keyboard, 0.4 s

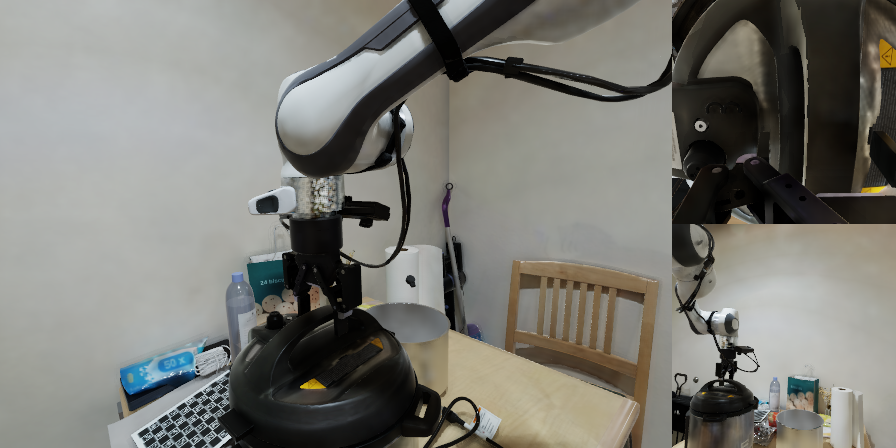R -32 223 461, 0 100 0, 71 0 -70, 76. Camera 535, -1 16 99, 100 5 0

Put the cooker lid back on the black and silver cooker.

> r46 x1
